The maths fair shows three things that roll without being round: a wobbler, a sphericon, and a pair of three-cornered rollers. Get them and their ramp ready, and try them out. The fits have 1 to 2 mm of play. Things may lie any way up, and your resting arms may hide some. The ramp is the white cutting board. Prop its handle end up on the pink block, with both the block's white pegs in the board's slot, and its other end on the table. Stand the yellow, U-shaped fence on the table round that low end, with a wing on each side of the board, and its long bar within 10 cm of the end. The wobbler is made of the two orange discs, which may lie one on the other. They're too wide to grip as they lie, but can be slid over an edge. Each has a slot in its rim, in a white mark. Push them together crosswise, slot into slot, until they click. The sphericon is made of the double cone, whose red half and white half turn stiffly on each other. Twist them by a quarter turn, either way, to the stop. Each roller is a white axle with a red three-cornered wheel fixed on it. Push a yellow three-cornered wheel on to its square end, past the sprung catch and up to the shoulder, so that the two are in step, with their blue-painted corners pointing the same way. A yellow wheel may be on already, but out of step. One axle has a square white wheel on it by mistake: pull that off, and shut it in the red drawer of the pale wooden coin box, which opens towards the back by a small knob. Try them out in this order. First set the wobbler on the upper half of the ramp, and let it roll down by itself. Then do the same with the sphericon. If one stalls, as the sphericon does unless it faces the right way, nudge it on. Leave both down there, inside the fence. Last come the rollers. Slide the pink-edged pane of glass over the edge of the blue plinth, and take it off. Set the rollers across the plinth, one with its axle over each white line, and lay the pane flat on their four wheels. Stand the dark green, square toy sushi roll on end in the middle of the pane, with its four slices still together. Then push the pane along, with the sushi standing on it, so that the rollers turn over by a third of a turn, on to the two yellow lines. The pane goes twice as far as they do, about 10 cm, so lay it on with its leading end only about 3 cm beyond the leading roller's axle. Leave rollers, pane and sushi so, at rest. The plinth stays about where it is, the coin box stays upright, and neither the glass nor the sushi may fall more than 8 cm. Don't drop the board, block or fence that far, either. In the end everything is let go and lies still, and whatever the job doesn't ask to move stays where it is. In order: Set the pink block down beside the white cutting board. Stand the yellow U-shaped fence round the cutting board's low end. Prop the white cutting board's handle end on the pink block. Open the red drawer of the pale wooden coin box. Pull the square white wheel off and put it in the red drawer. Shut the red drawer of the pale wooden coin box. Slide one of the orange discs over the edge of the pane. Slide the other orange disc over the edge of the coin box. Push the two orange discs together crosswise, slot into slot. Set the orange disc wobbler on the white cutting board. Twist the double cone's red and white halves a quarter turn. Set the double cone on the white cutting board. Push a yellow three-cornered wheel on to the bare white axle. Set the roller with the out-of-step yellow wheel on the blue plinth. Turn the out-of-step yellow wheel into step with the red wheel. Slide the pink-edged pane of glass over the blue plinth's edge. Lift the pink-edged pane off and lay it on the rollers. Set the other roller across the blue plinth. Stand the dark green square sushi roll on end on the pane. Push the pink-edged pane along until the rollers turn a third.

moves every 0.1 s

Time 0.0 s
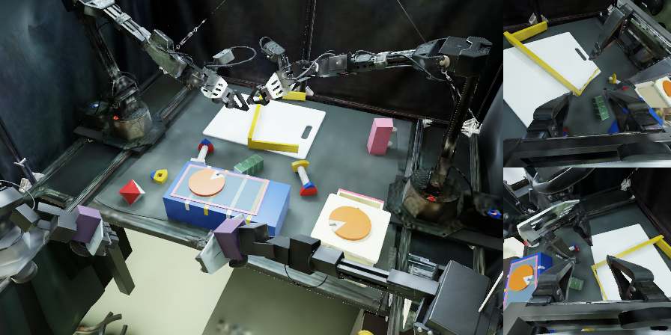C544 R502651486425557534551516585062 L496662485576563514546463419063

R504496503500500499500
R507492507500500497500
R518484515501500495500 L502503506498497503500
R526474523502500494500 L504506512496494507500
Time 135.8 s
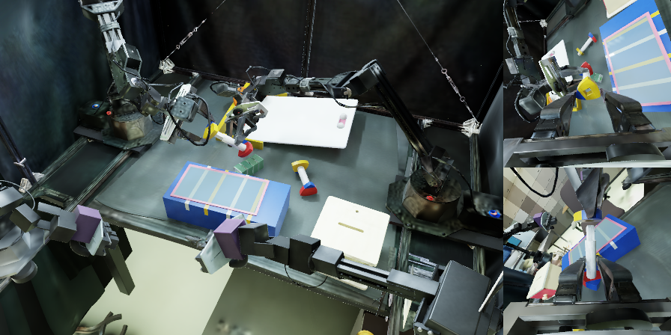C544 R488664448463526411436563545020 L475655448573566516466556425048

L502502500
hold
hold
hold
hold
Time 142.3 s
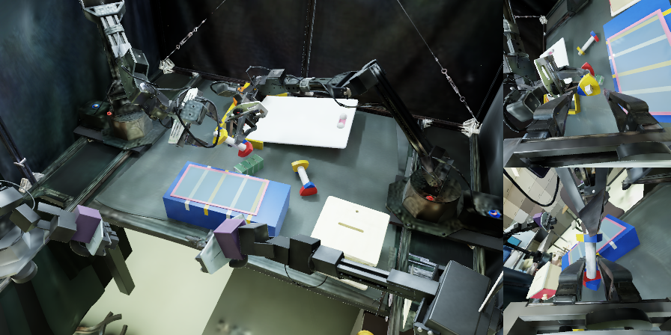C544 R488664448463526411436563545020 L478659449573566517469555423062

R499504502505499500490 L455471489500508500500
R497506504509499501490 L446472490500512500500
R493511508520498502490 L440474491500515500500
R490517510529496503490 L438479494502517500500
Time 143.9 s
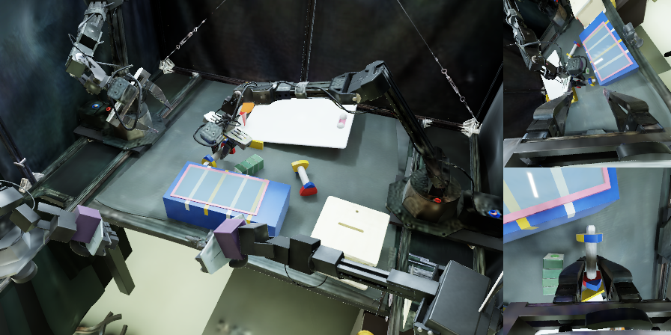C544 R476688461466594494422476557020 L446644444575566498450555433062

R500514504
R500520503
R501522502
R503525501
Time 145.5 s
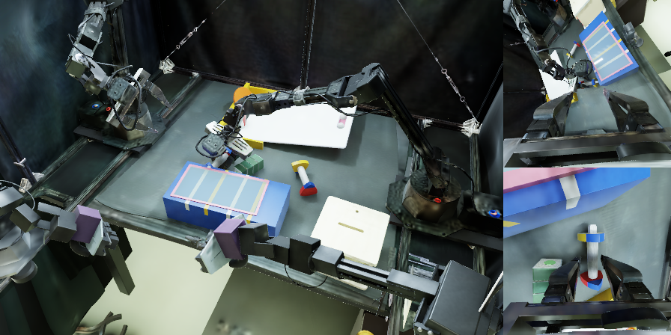C544 R476697462465594496422473557040 L446644444575566498450555433062

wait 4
R503494500
R505488500
R510472498
R514457496
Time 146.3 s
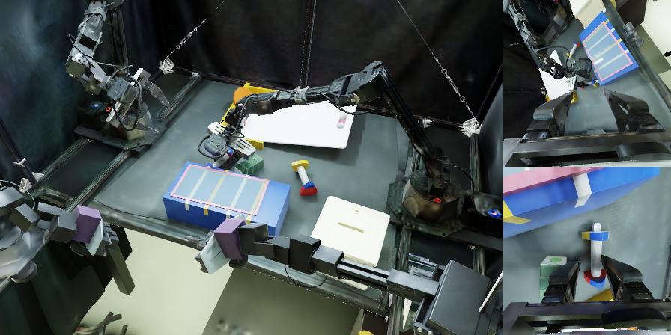C544 R478697461467594495422476557040 L446644444575566498450555433062

R517447486501497502500 L507502500497496500500
R519446476500494502500 L513506500494492500500
R521451463500491502500 L527512500488482500500
R522455451500489502500 L539517501484474500500
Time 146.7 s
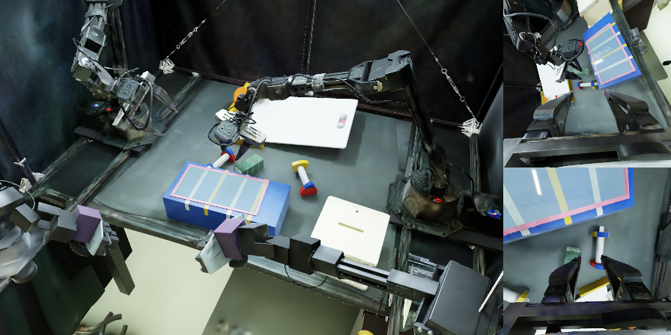C544 R486680454467594493418475552040 L451647444575566502459548423062

R523460444500488502500 L547520501481468501500
R524463442500488502500 L550519499479467501500
R525466443500488502500 L551519499478466501478
R527469443500488501500 L550519498478466501478
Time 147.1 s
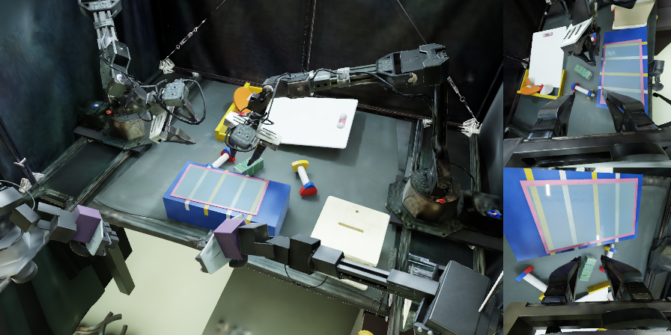C544 R494671437467594489412474541040 L466654444572569514490530405054

R527473443500487501500 L550519499478466501487
R528476442500487501500 L550519499478466500500
R528479442500487500500 L551519499477466500500
R528481441500487500500 L551519498477466500500
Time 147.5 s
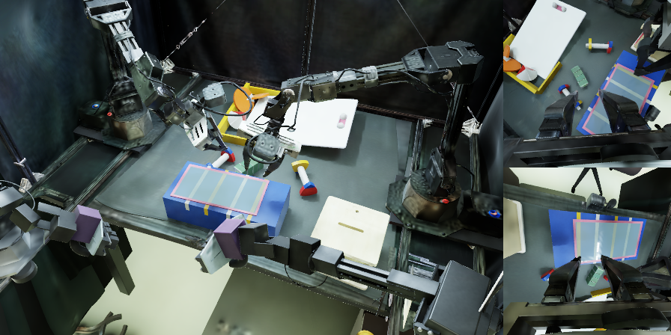C544 R505662415469594483407474525040 L485663443562575524535501406041

R528486443500488500500 L551518499477466501500
R527490446500489500500 L551517499477466500500
R521495459500492500500 L551517499477466500500
R515497471500494500500 L550516498477466500500
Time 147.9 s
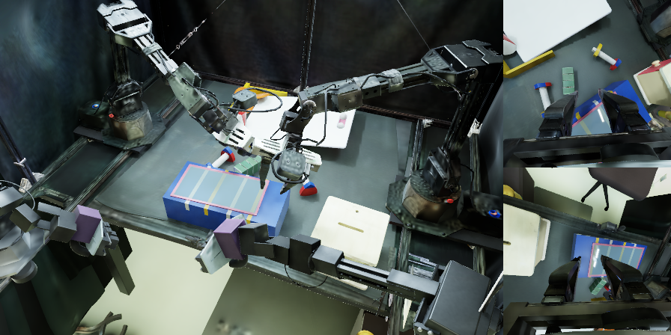C544 R513659398472594480404474512040 L503671443550582527570481431041

R508498486 L551515498477466500500
R503498494 L551515499477466500500
R501499497 L552515500477466500500
R500499498 L552514499477465499500
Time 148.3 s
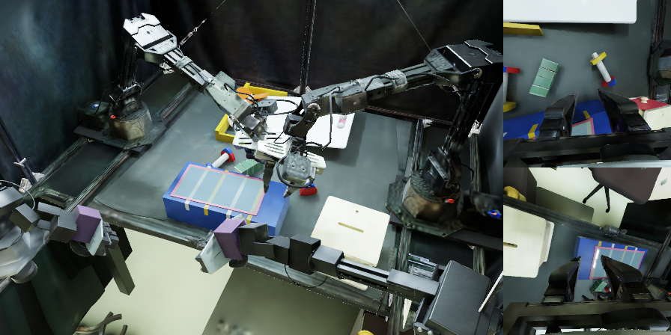C544 R515659396472594479404474510040 L520680442538590523591469473041

R500499498 L550512499477467499500
R500499498 L548511499478468499500
R500499498 L538505500483475499500
R500499498 L529500500487482499500
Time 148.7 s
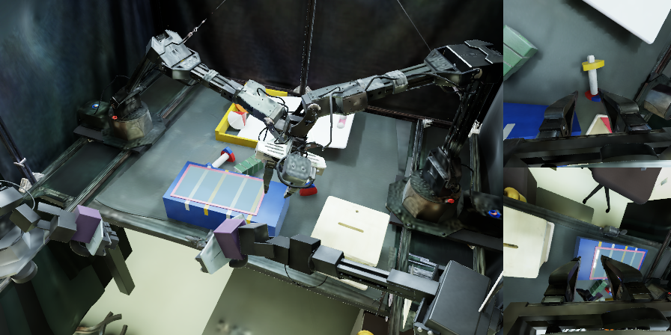C544 R515659396472594479404474511040 L534687442530594516594468512041

L517493499492491498500
L509489498495496498500
L506487499497498498500
L505487500497498498500
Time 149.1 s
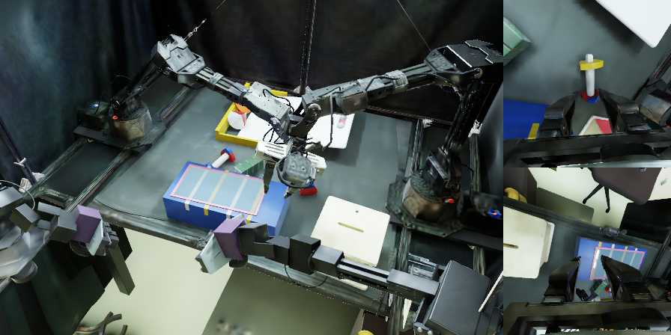C544 R515659395472594479404474511040 L536688442529595514593468518041

L505487500497499498500
L505487500497499498500
L504488501498499498500
L504489501498499498500
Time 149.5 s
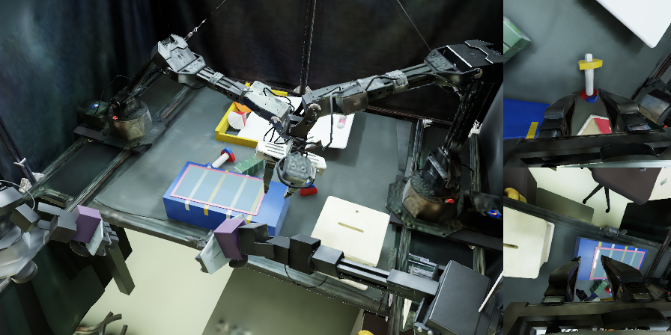C544 R515659395472594479404474511040 L537687442529595513593468519041

L503490501
L501492500
L501493500
L500497499
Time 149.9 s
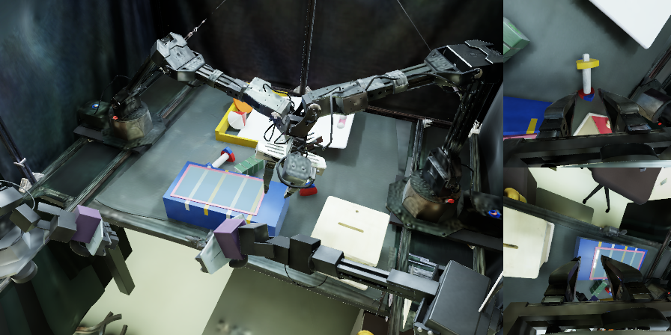C544 R515659395472594479404474511040 L538685442531594512592467520041

hold
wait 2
L501506501501500500495
L503511502501500500495
L505519504
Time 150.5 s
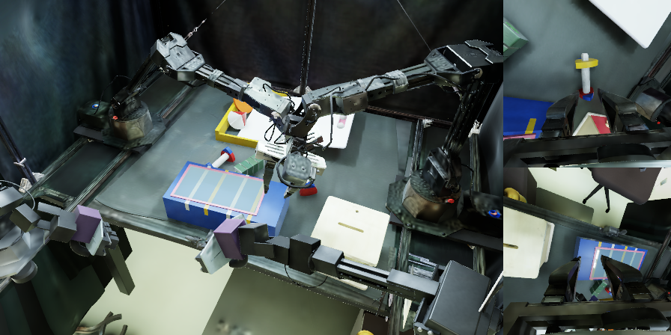C544 R515659395472594479404474511040 L538685442532594512592466520036

L505526506
L504530507503499502500
L502528507503499503500
L501526505503500503500
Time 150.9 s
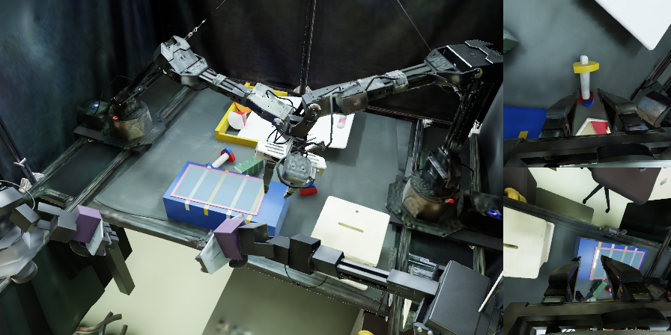C544 R515659395472594479404474511040 L540690443532594513592466520036

L502521504
L502520504
L502519504
L502519504
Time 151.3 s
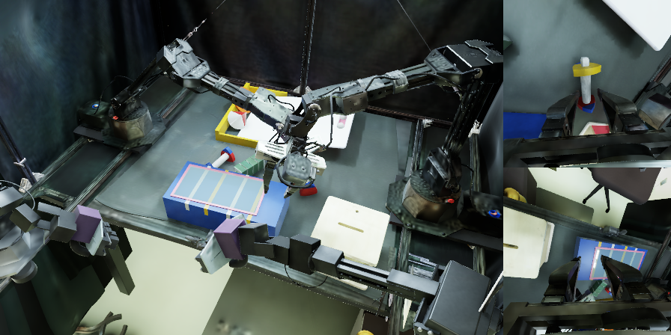C544 R515659395472594479404474511040 L541693444531594513592466520036

L502518504
L501517504
L501515503
L500513503
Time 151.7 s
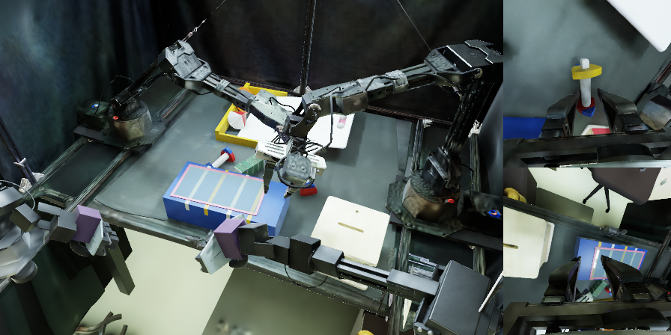C544 R515659395472594479404474511040 L542695444531594513592466520036

L499512502
L499510502
L499510502
L499511502
L499508502
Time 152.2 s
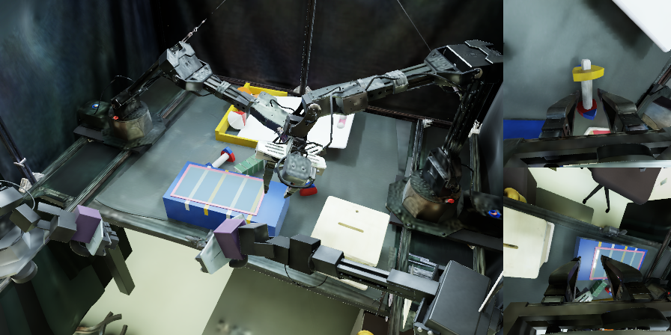C544 R515659395472594479404474511040 L542697444531594514592467520036

L499505501
L500502501
L500502501
hold
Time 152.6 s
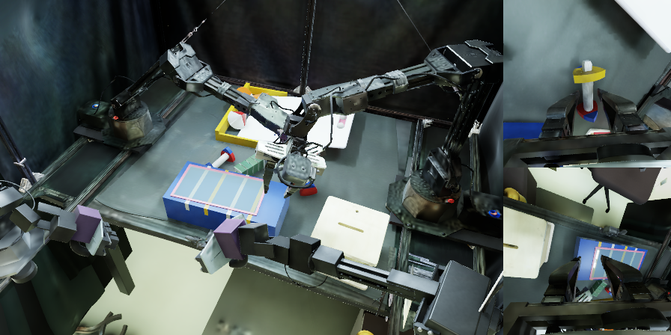C544 R515659395472594479404474511040 L542698445530594514592467519036

hold
hold
hold
L500500500500500500464
L500500500500500500464
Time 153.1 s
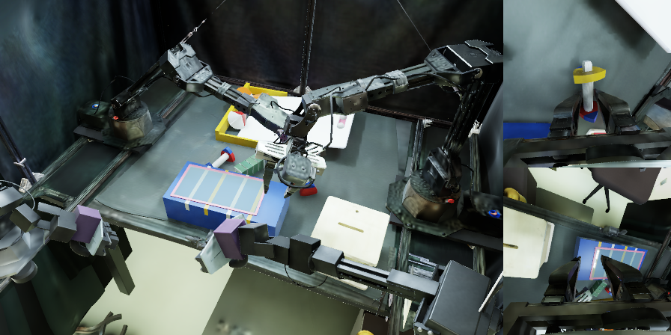C544 R515659395472594479404474511040 L542698445530594514593467519022

L500500500500500500478
L500500500500500500485
L500500500500500500485
L500500500500500500485
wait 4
R502500500 L500493500
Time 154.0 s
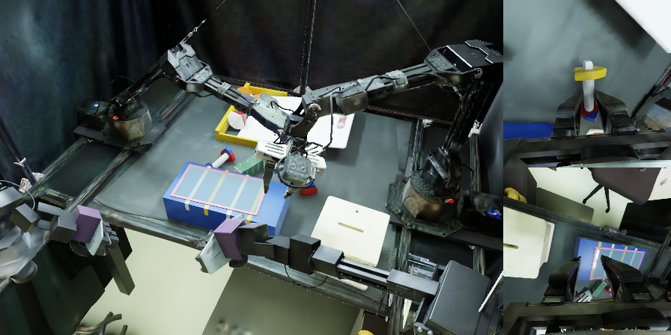C544 R515659395472594479404474511040 L542698445530594514593467519016

R504500499 L500487500
R508499498 L495471500500501499490
R513501496 L490457500501502499490
R517503496 L478444501503506499490
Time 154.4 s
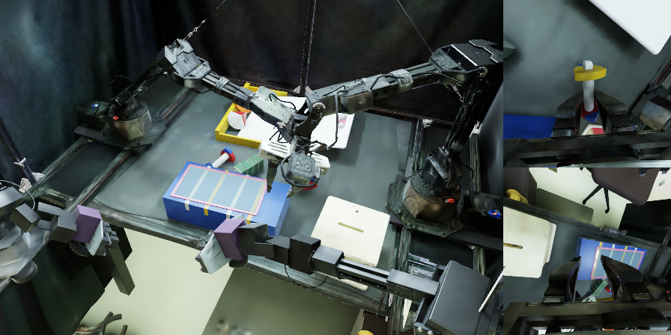C544 R517658395471594479404473511040 L540690446530594516593468518016

R519504496 L465442501505510499490
R518503496 L453443497508514499490
R517503496 L447445493509517499490
R520503501498502500523 L445448489512521500490
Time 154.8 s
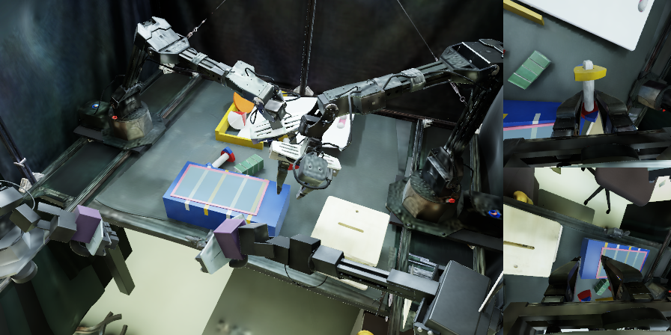C544 R522657393471593479404473511045 L526672446533592519594466499016

R522501506496503500523 L445450486513523500490
R526498520489507501513 L447456480516526500490
R528495532484511503500 L449460474518528500490
R520489546478516504500 L457473464520531500490
